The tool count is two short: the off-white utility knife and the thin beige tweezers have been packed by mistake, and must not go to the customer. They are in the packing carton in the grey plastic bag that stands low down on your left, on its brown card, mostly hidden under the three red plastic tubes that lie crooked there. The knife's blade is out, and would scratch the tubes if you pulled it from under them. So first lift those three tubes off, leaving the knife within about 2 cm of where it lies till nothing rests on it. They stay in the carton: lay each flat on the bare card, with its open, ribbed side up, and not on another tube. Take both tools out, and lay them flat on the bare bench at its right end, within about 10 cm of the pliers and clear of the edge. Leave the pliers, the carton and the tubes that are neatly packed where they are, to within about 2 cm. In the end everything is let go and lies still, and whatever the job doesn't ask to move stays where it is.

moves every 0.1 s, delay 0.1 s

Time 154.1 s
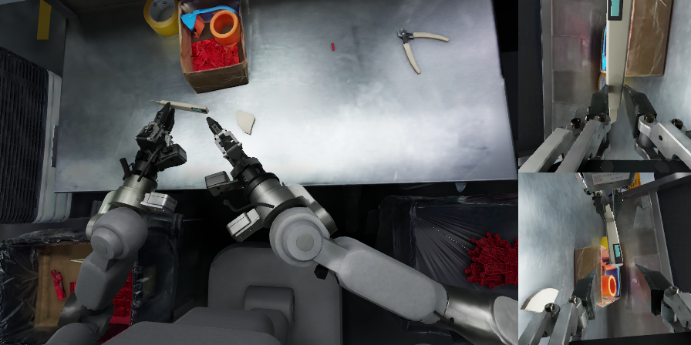C577 R441654290438530573491406532045e566656196 L415661305515531594509594467017e352684176

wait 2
R494502506
R489504511
R482507521499500499500
R476509528
R479507526e471520520
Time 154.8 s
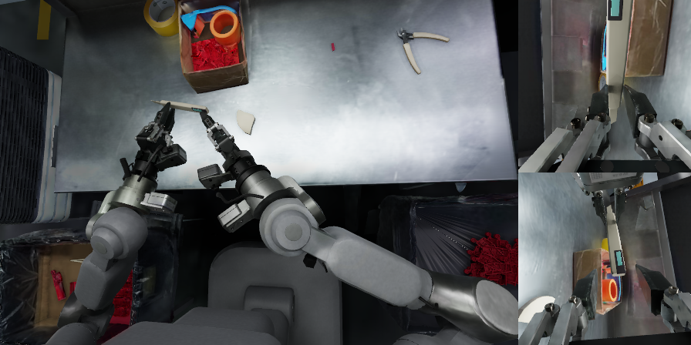C577 R435656296439531572490406532045e560660201 L415661305515531594509594467017e352684176

R484508520e476518511
R492505511500500501460
R498502505500499500460
R500501502500500500467
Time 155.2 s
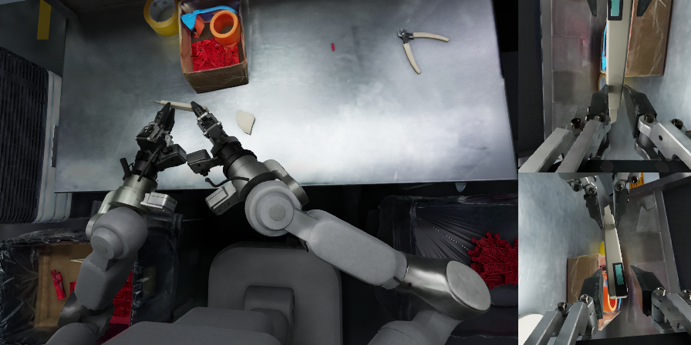C577 R430658302438531572490406532025e552665206 L415661305515531594509594467017e352684176

R501500502500500500483
R501500502500500500483
R501500502500500500483
R501500502
R501500502
R501500502
R501500502
R501499501
R501499501
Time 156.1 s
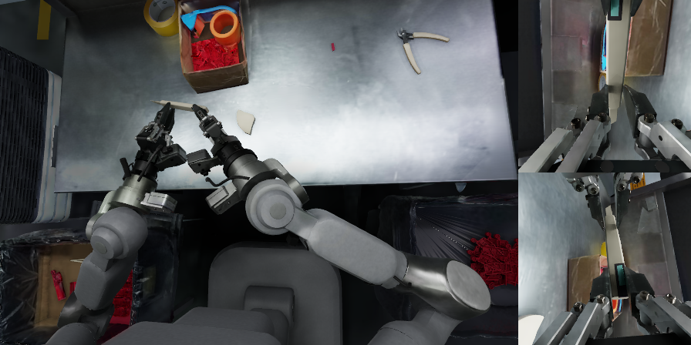C577 R430658302438531572490406532018e552665206 L414662305515531594509594467017e353684176

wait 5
L500500500500500500524
L500500500500500500524
L500500499500500500520e521510491
L500500499500500500506e527513488
Re494507496 L495499489
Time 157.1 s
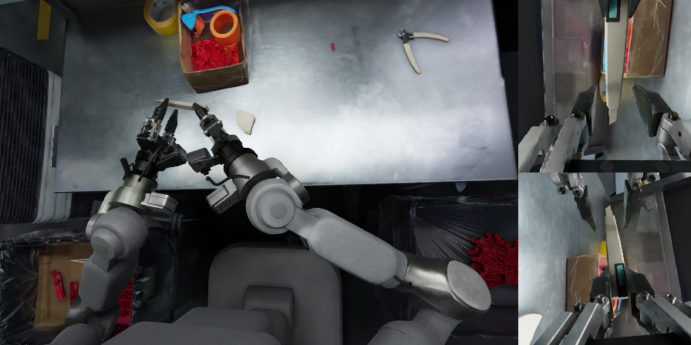C577 R430658302438531572490406532018e552665206 L415661305516531594508594468040e356685174

Re493509495 L491495480
R499501499 L470502481496496500500e503500472
L448511486493493499500e503499469
R510504500500498500490 L436515490492492499500
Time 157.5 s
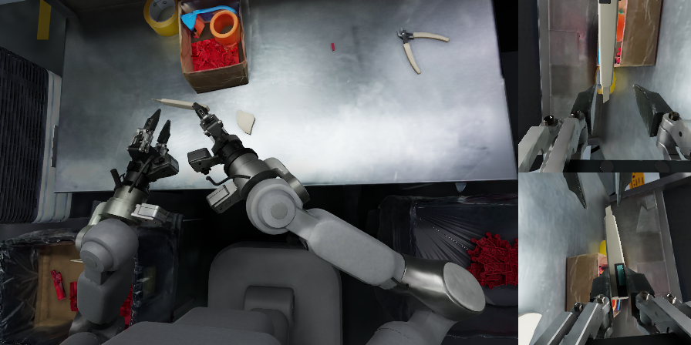C577 R430658303438531572490406532018e553666204 L405663298513536592512592463040e358686164

R520508500500496500490 L433517492492491500500
R543514503497495502490 L432517490493491501500e491492475
R557518503495494504490 L434518486493492501500
R570518508492499508490e534477456 L433517481492491502500
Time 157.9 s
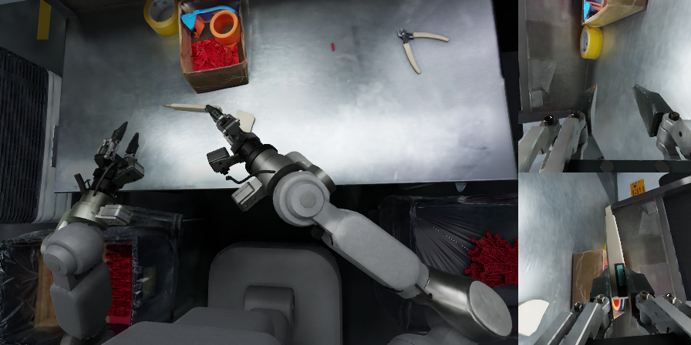C577 R440660302431530566491406533018e560662197 L383669294505545589516588455040e355683154

R571517508488502512490e526479459 L433516479492491503500
R570514510485507516490 L436514475493492503500
R570513513483511518490 L437514472493492503500
R563512514483513519490 L438513468493493505500e492480466
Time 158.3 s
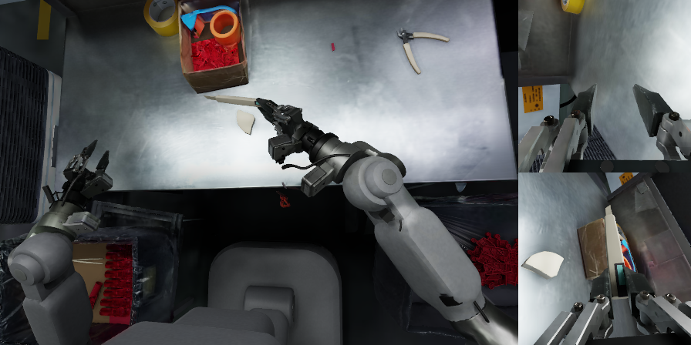C577 R466665306427527563512414550018e571653182 L358675284494554584519583448040e353678143

R559512516483516518490 L439513466493493505500e493479465
R553512517482517518490 L441513463492493506500
R551512519483518517490e495509487 L443513461492494506500
R551513520483519515490e492513491 L446514459492495506500
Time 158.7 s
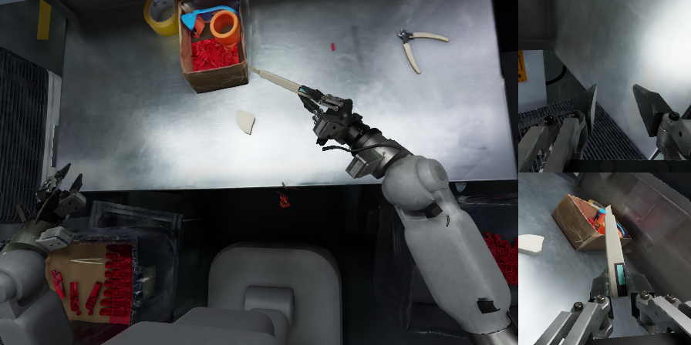C577 R489669313436526572546438563018e573651174 L335680269483561577518579441040e352671130

R549513521483520516490 L446517457491494505500
R550512522484521515490 L448519456490494504500
R551513522483521513490 L449519455490495504500e502479474
R553513523483521512490 L451522454490496504500e502478475
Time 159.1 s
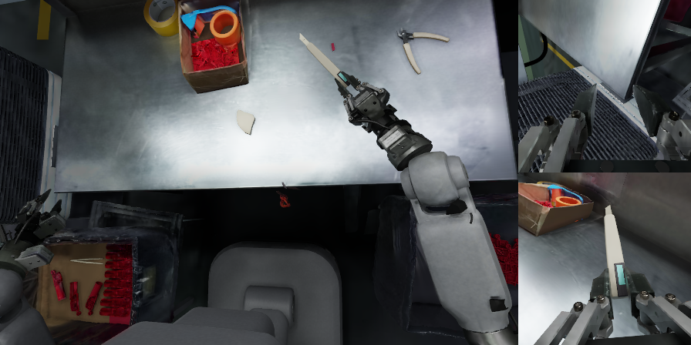C577 R513676323455537582578471556018e570656174 L313688250474570566517571431040e355663118

R556511525484522512490 L452524453489496503500
R556512522485522510490 L455527453489495502500
R555511521485521508490 L456529453489496501500
R541507515489515506490e517474519 L459532452489496500500
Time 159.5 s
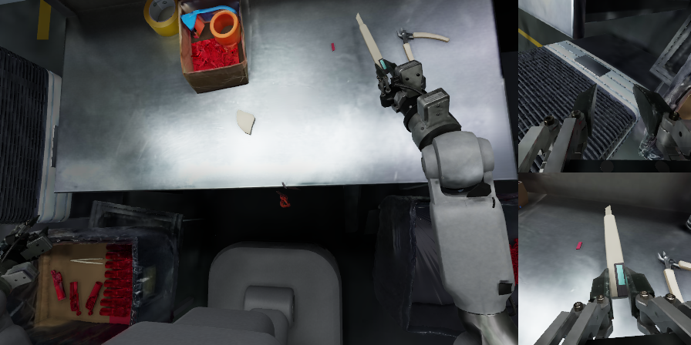C577 R534682331473550582594493535018e568659180 L298697233469578555517561423040e355657111

R530505510493510502490 L459532452490496500500
R515505504496505500490 L462534453489497499495e494481490
R502503501e511481502 L462537452488497499495e489481493
R498502500e512480500 L464539455488499498500
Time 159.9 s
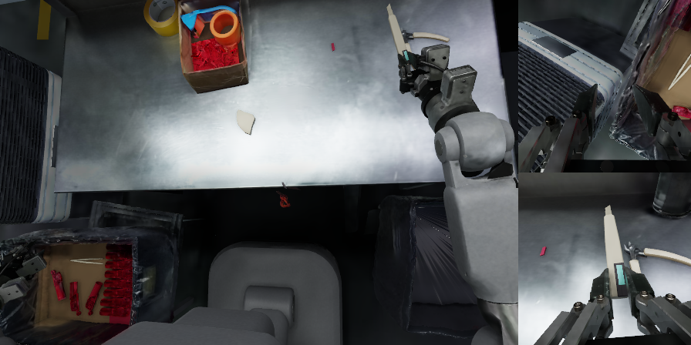C577 R544683335482557580598500522018e572651185 L283710214468585542521549415038e354651107

R500502499 L467543455487499497500
R499502499 L469547459486500497500
Re507485500 L471550463486502496500
Re509481501 L474555470485505495500
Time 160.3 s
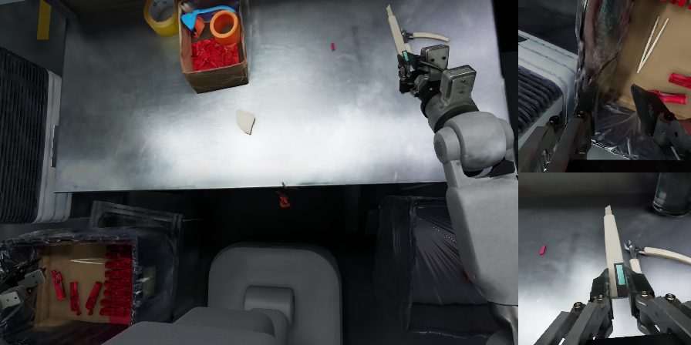C577 R544684335482557580598500522018e575646185 L271728198473593525521532408036e347646110

L475559476485507495500
R498501499 L478560488485510495500e456491540
R498500500e506486501 L480560494484511495500e453490551
R498500500e507483502 L485545498487510496500
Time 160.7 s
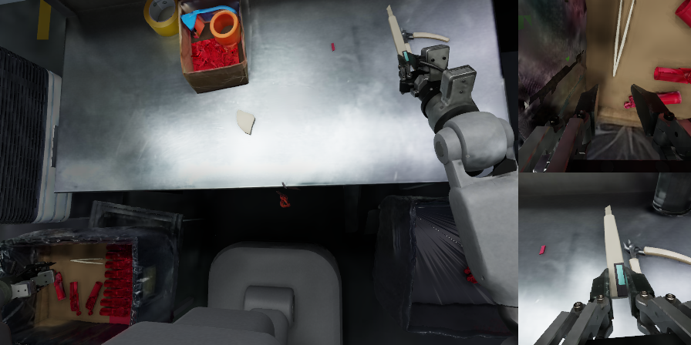C577 R544684335482557580598500522018e577641185 L262751191482598509510510401036e333644121

L489531498491507498500
R498501499 L494515499495503499500
R497500500 L497504500e493494508
R497500500 L498500500e495493502
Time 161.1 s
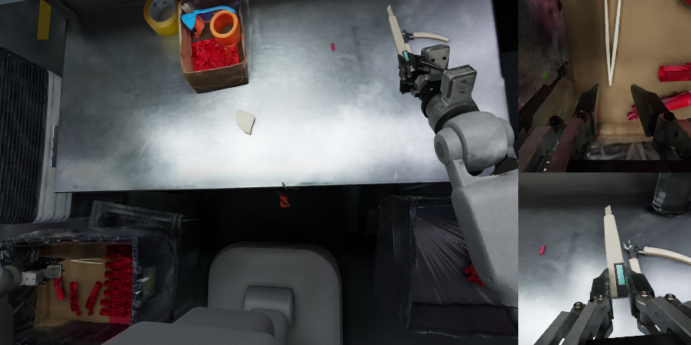C577 R544684335482557580598499522018e579637186 L259762191486599499501500400036e324644134

R497500500 L498500498
R497501500 L498500498
R497501500 L498499499
R497501500
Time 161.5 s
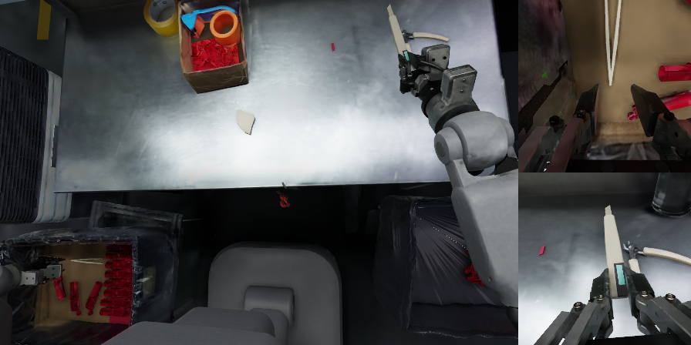C577 R544684335483557580598499522018e579637186 L259762191486599499501499400036e323643134

R497501500
R497501500
R498500500
hold
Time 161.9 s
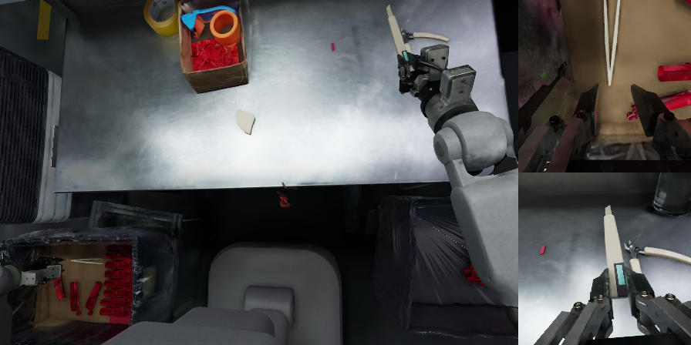C577 R544684335482557580598499522018e579637186 L259762191486599499501499400036e323643135

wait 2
L498510500
L496519501
L494534499
Re505487501 L491543499501500500500e496515528
Re505485501 L493538497e496511527
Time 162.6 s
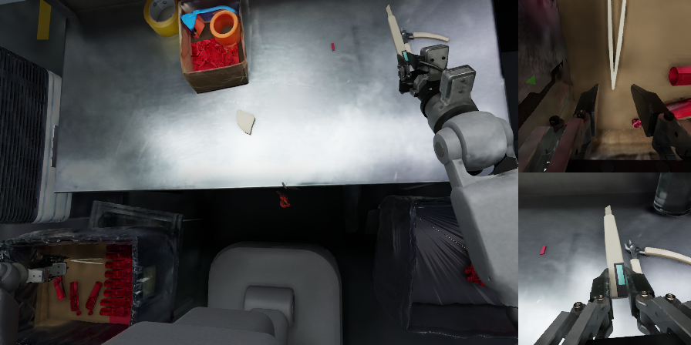C577 R543684335481557580597501522018e579636186 L256774193486599502501502400036e322647141

R503500499 L493528493
R500506499 L496516498
R499512498 L501509500
R497523497499499500490 L502506499
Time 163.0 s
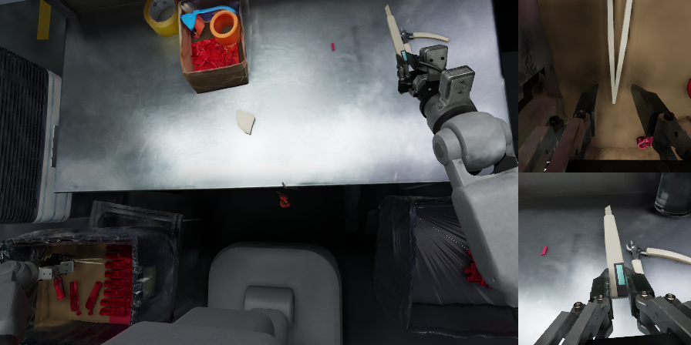C577 R543684335482557580597500523018e580634186 L254781191485599500502501400036e321650147

R496531496e499502502 L502506499e497497506
R499530497e499501502 L502506499e496496506
R501524498 L500504498
R503511500500500500519 L501502500499500500465
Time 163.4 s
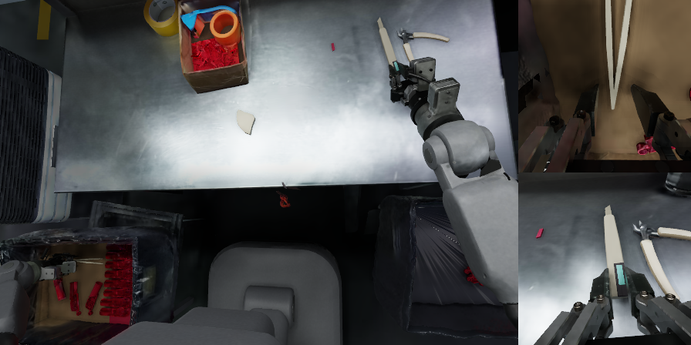C577 R542695334481557580597500524018e580635187 L254783191486599500501500400036e321650149

R502505499500500500519 L501502500500500500465
R503502499500500500516 L501502500500500500477
R503502499500500500506 L501501499500500500488
R504502499 L501501499499500500488
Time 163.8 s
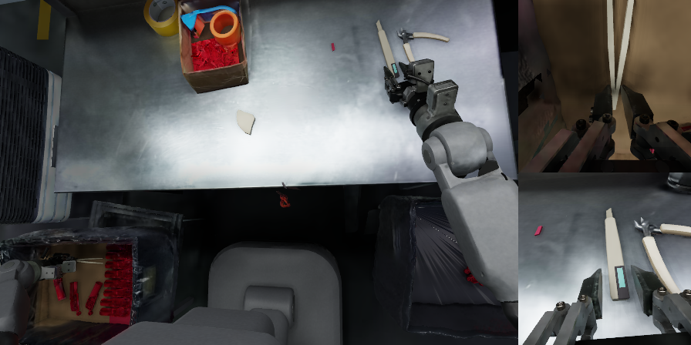C577 R541696334479556580597501524035e579636187 L254783191486599500501501400013e321650149

R504503499 L501501499499500500488
R503502500
R503502500
R504495496 L501493499
R504489493 L501485499
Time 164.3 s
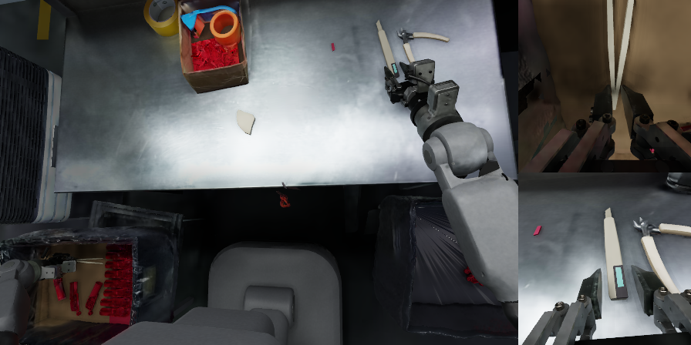C577 R541695334479556580597501524035e580634186 L255782191486599500502500400013e320648148

R505476488 L499471500
R505469483 L500462501e485460486
R505470485 L500465501e486461490
R504476487 L501472499
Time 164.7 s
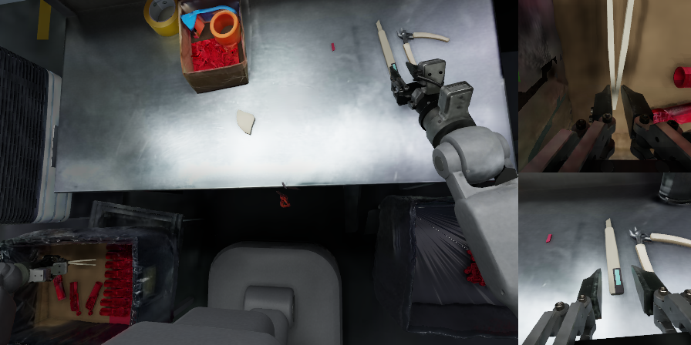C577 R543686329480556580597501524035e583628182 L254771191486599500503501400013e317640144

R502489492 L503487497
R502497497 L501495500
R501502499
R501502499
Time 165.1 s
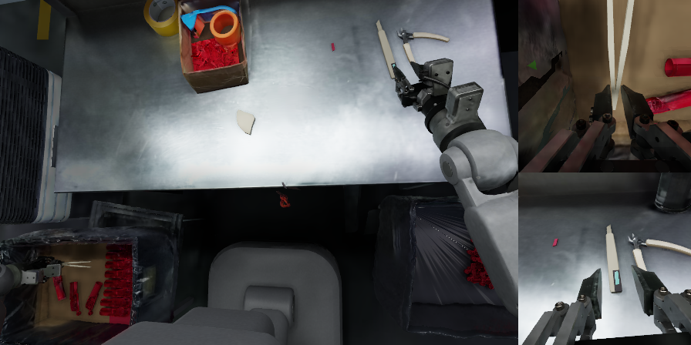C577 R543681327480556580597500524035e584623180 L255766191486599500502500400013e315633142

R501502499
R501501499
R502501499
R501502499
R501502499
R501501499
hold
R501502499
R501502499
R501501499 L499490496498499500490
R501501499 L497481491496497501490
R501502499 L497462490495495502490
R501502499 L500448489493493501490
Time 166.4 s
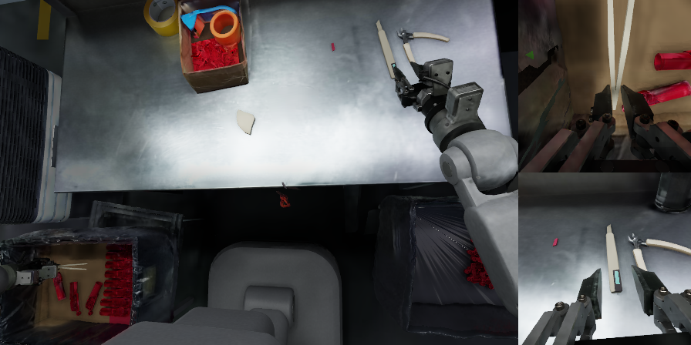C577 R543681327480556580597500524035e584623180 L254759188485599495506495400013e315629140

R501502499 L505441505501494500490
L511440520510494499490
L518446526516495499490e520493459
L521450537521497500490e524499460
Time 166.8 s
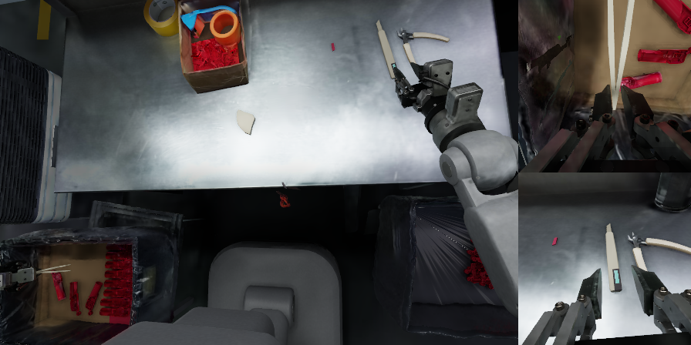C577 R544681327480557580597500524035e584623180 L257736191486599498516500401013e318622129

L526455542523498500490
L528458545524498500490
Re501494502 L532461546524499501490
Re501493502 L534463546523500502490
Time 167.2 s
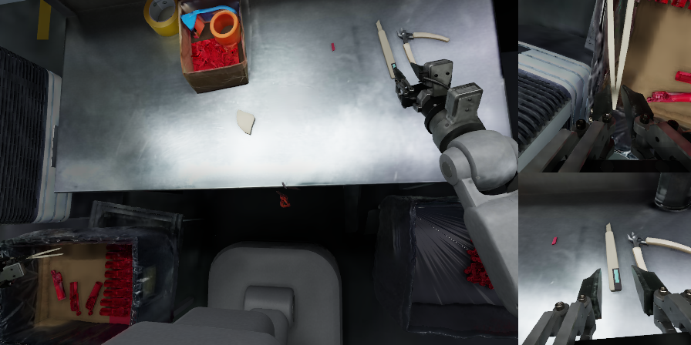C577 R544682327480557580597500524035e584623180 L267719207485595529520532407013e329625115

L537465546521501502490
R500498501 L538466546520501502490
L540467544519501503490
L542468543518502503490
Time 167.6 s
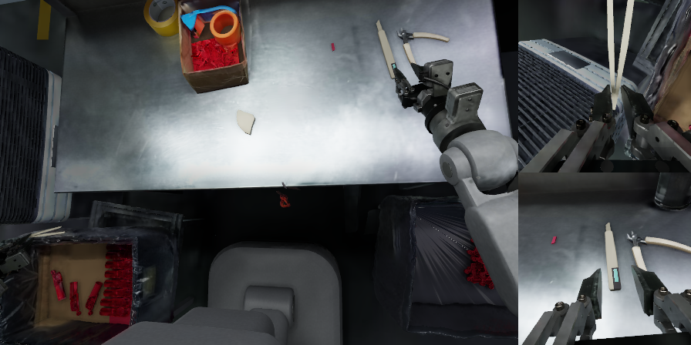C577 R544682327480557580597500524035e584621180 L282703228481579558518561423013e341633107

L546470543516502501490
L546471541515502501490
L548473541515503501490
L550475540514503500490
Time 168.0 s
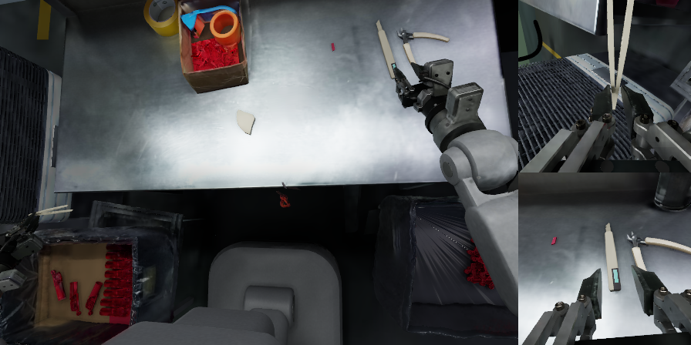C577 R544681327480557580597500524035e584621180 L297692243480566573515575436013e347639105

R489500503501498498500 L552477539513503499490
R478501507502496496500 L553478538512503499490
R455501510504491493500 L554481537511503498490e497514511
R441501513506487490500 L556482537511504497490e494514514
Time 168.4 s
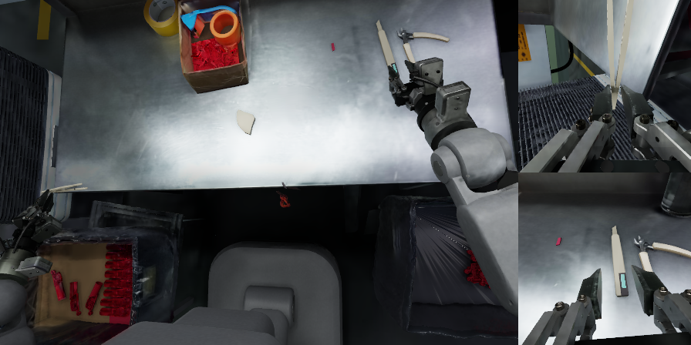C577 R536682329480555581595492530035e583626184 L319682261483551585513586451013e349648109

R430497509508484488500 L557484536509505497490
R429494505509484486500 L558485535508505496490
R428490496510482484500 L559485534508505496490
R429488490510481483500 L560486533507505496490
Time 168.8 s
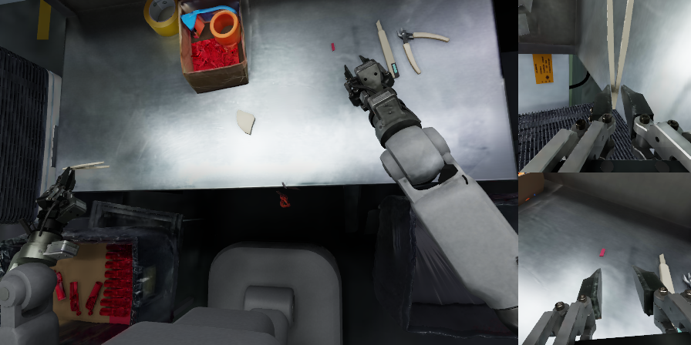C577 R509679331472549582581467548035e579633191 L341677275489541591515591461013e344654118

R432485483511480482508 L561487531506506496490
R433483479512479482508 L561486530505506496490
R437482474512480482506 L561486528504506496490
R439481471512480482500 L563486526504507497490
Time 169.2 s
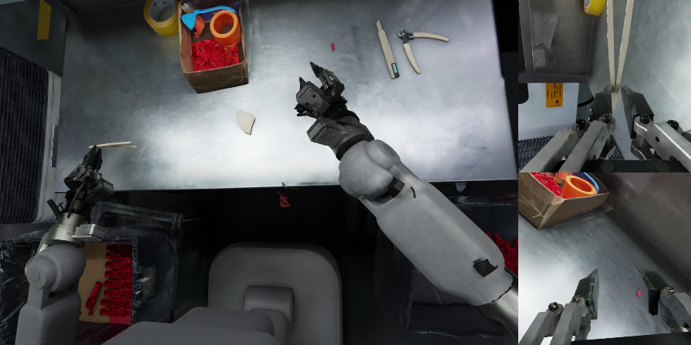C577 R487674324463544581556441558042e578634196 L361673286496536593517592465013e340662131

R440479467513480483500 L564486523503508498490
R442479465514481484500 L565486521503508499490
R443479462514482485500 L565483520503508500490e518532550
R445479460514482485500 L566485517502508500490e529535550
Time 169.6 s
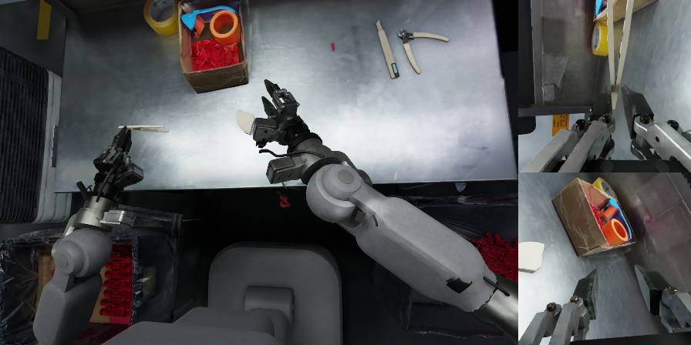C577 R464665311451539578522419554043e577633200 L386668296506533594515593467013e338671151

R449478459514484486500 L563484515502507500490
R452478459514485488500 L560485513502507501490
R462484467510488492500e494507509 L546487510502506502490e534521532
R475489477507493495500e494509505 L533492507501504501490e538521517
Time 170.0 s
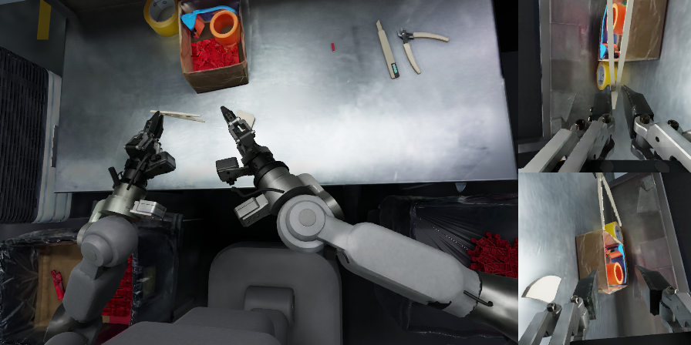C577 R445657295441534574495408538043e575632205 L409662302514531594510594468013e348681169

R489494489503497498500 L517497503
R495498495 L506498502
L501499501
hold
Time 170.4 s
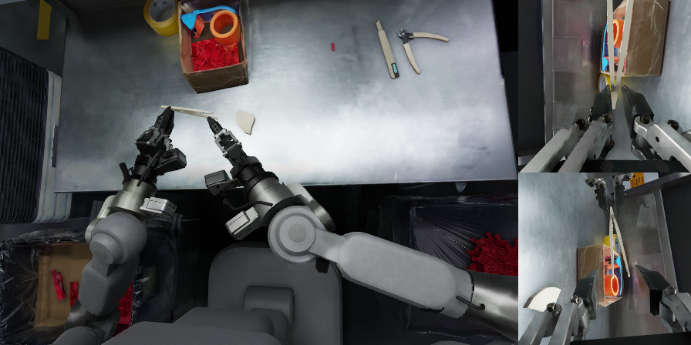C577 R441655291439532572490406534043e573634207 L415661303516531594509594468013e356685172

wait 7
R495501504501500501500
R491502509
R484506516501501500500
R479507522
R481507519e480521517
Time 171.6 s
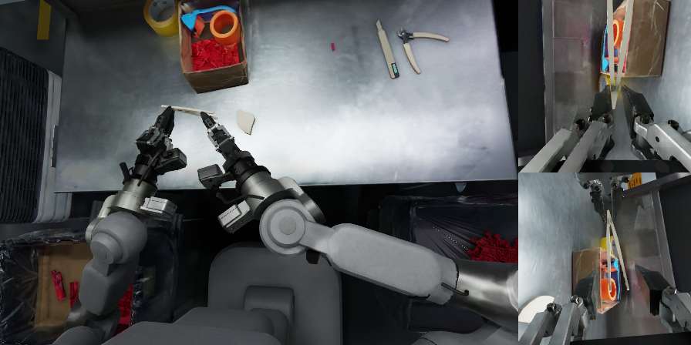C577 R434656296439531573491406532043e568638212 L415661303516531594509594468013e356686172

R488506517e485519509
R495504510500500501460
R499502504500500501460
R502502502500501500468
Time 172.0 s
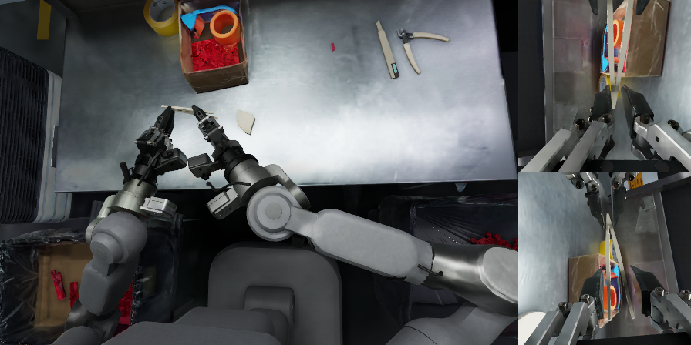C577 R431658300438530573491406532023e564643216 L415661303516531594509594468013e356686172

R502501501500501500487
R502501501500500500487
R502501501500500500487
hold
hold
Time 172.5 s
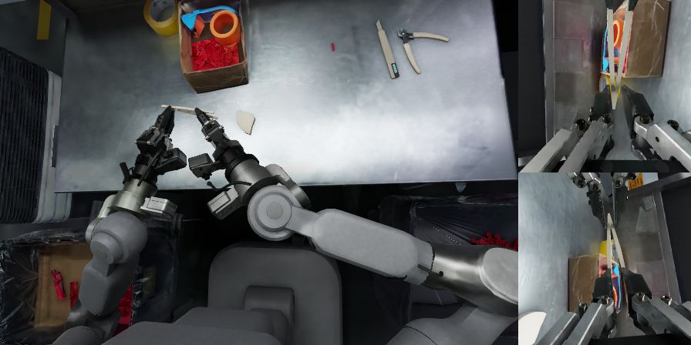C577 R431658300438530573491406532014e564643216 L415661303516530594509594468013e356686173

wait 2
L500500500500500500528
L500500500500500500528
L500500499500500500523e519508492
L500500499500500500507e525510490
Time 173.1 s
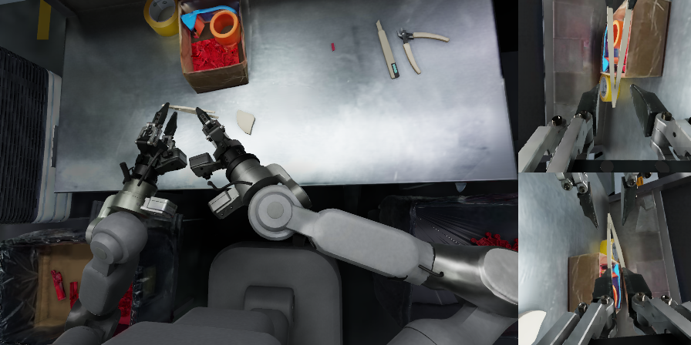C577 R431658300438530573491406532014e564644215 L415661303516530594508594468036e357686172

Re496510497 L496498489
Re496512496 L492493481
L471493483
L450495489e481488464
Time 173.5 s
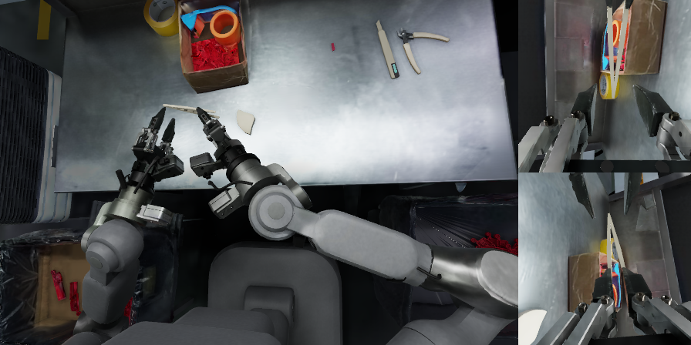C577 R432658300439530573491406532014e563646214 L413660299517531594509594467040e360687165

R508501503499502502490 L436496496e480486465
R518502506498504505490 L435498500
R538506511495509509490e512510468 L448499502
R553510515492512512490e515509458 L461501502
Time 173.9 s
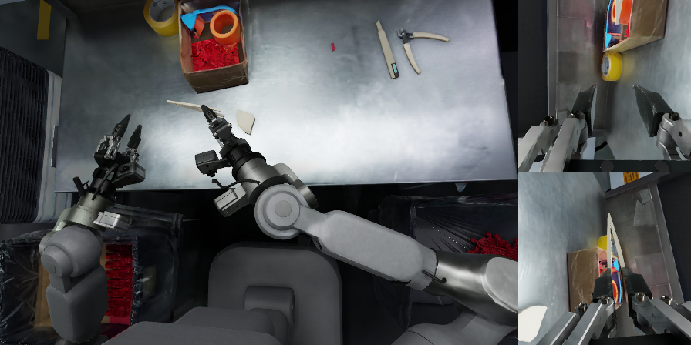C577 R437658302440529575498406534014e565647210 L391658296517530594509594468040e352681153

R561511517492514513490 L481500501
R564511518493516513490 L492500501
R564512517493517514490
R563512517493518514490
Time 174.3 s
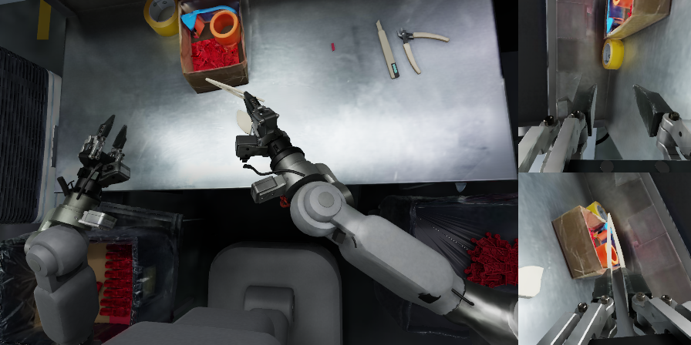C577 R460661310451527583525413543014e571648194 L384658297516531594509594468040e351680150

R563512517493519514490e502508470
R563512516494519515490e498513472
R563513516494521516490
R563514516494522515490
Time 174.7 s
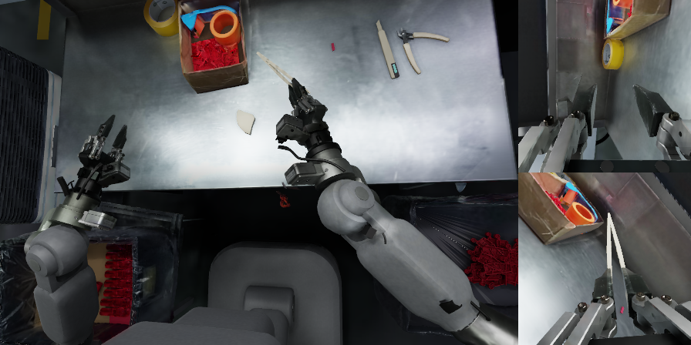C577 R486666317469526591555426540014e572651183 L384658297516531594509594468040e351680150

R561513515495522515490
R562513514496523516490
R561513513496524517490
R560513512496524517490
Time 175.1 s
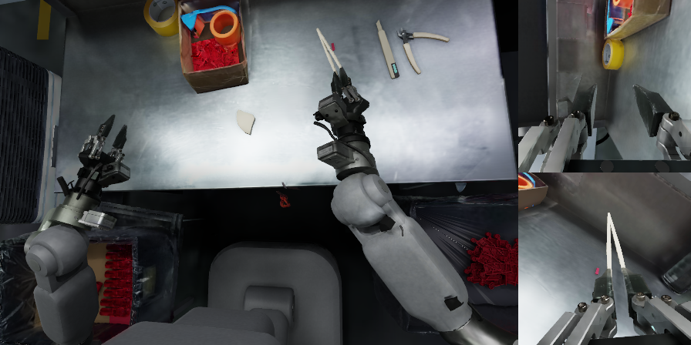C577 R511671324494529595580444522014e567659178 L384658297516530594509594468040e351680150

R559512511497524517490e477524503
R559512510498525517490e487513511
R557510509498524516490
R555508508498524516490
